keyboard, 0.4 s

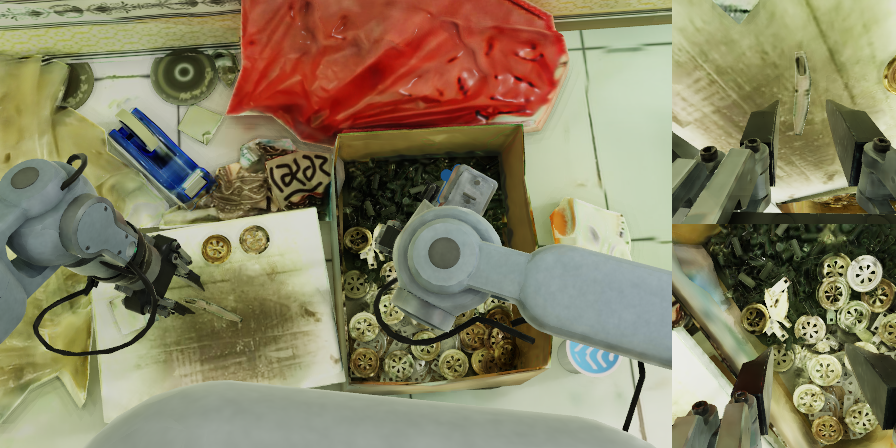R 89 1019 224, -4 97 23, 88 14 -45, 47. L -176 1047 170, 32 94 -13, 35 1 94, 29. Camera 1178, 0 97 25, 100 0 0

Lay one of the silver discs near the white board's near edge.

R> d19 f15 w6 k3 e9 j1 L> a28 r48 w12 q3 j1 z30
